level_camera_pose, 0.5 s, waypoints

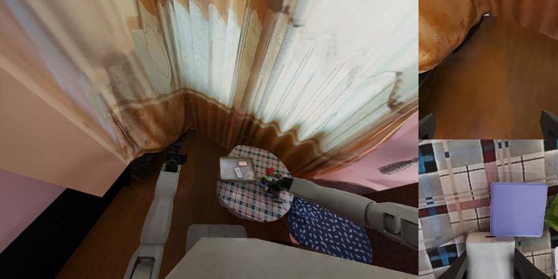R 447 945 236, -19 98 10, 47 0 88, 37. L -223 748 429, -6 65 76, 98 17 -6, 89. Base. Camera 966, 0 80 60, 100 0 0
R612736309481598510547500588037 L444687357494565576598517494089 B500500500

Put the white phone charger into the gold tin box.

R611717309482598506540501592000 L444687357494565576598517494090
